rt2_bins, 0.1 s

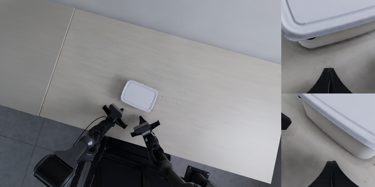R 211 95 33, 57 52 -63, 68 -73 1, 0. L 219 215 31, 57 -27 -78, -40 -91 2, 0. Camera 281 122 880, 8 3 -100, 32 -95 0

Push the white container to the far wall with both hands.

0 135 128 127 128 127 125 255 135 126 127 125 122 127 255
